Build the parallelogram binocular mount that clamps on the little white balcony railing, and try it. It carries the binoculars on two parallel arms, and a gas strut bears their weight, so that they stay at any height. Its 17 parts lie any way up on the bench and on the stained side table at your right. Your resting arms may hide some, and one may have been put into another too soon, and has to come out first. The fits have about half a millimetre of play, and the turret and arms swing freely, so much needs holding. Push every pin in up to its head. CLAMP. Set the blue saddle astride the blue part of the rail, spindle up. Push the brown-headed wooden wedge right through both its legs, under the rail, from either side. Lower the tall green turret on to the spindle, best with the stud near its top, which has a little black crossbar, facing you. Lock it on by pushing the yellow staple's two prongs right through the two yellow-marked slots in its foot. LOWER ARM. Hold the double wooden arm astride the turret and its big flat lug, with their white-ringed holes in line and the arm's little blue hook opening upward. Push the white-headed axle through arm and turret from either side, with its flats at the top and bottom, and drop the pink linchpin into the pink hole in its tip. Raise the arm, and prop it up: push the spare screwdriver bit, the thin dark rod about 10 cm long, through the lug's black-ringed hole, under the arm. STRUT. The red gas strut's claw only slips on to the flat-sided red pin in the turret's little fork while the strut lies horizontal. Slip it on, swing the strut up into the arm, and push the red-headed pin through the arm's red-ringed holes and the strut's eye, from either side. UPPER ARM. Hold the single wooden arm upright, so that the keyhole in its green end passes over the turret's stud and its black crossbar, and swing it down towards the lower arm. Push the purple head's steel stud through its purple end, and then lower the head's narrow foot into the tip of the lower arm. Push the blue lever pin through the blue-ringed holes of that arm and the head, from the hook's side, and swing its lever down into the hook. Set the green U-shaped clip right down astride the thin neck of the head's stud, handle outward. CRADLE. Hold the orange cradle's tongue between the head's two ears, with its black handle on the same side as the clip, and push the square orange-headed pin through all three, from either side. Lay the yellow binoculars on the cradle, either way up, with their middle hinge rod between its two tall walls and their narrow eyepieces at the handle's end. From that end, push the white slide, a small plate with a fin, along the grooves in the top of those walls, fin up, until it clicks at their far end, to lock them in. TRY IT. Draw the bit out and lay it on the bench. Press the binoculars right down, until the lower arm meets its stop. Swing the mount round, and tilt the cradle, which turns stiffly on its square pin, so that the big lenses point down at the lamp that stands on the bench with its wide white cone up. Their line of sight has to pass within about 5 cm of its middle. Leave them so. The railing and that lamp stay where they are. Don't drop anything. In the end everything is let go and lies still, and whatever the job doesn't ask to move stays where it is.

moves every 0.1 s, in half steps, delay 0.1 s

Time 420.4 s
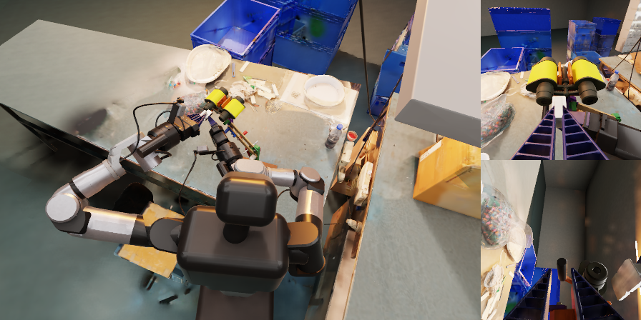C561 R467719420448501586489401494029e564733349 L468700410562522576578495438010e379682309

R493498509 L526494506
R494498506 L518496505
R496500504500500500471 L512496507
R498500500500500500471 L511498511
